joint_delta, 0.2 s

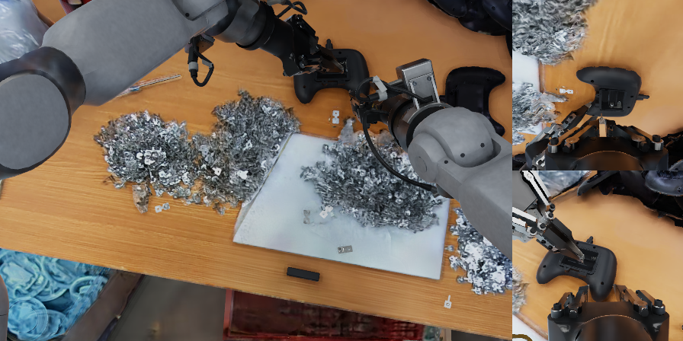R joints 37 47 -94 89 105 -20 10, 649 -128 13, 55 34 -77, 53 -85 0, 35. L joints 139 83 -64 -51 72 -2 -46, 660 -82 54, 12 -70 -70, 97 24 -7, 7. Camera 164 -43 1038, 30 5 -95, 18 -98 0

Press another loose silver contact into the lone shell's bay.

R500500500500500500500494 L516511498530502500485495
